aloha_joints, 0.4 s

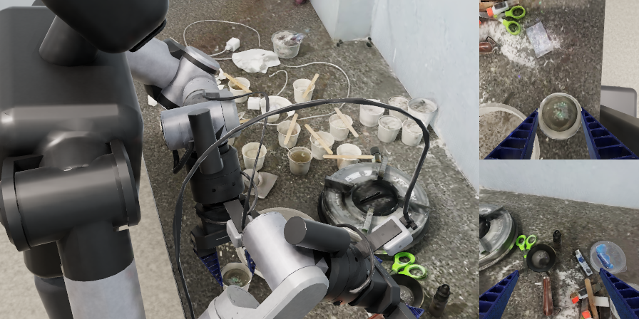R joints -9 -25 -18 -135 -35 85 -91, 437 -294 180, 79 13 -60, 18 -98 1, 103. L joints -60 13 -59 -118 47 89 74, 207 -161 116, 6 -50 -86, -99 -11 0, 55. Camera 43 -738 979, 20 69 -70, 96 -28 0
[-1.043, 0.234, -1.025, -2.064, 0.817, 1.554, 1.283, 0.54, -0.165, -0.433, -0.315, -2.351, -0.609, 1.490, -1.581, 1.00]

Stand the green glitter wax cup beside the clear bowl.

[-1.069, 0.212, -1.160, -1.947, 0.781, 1.404, 1.280, 0.40, -0.165, -0.433, -0.315, -2.351, -0.609, 1.490, -1.581, 1.00]
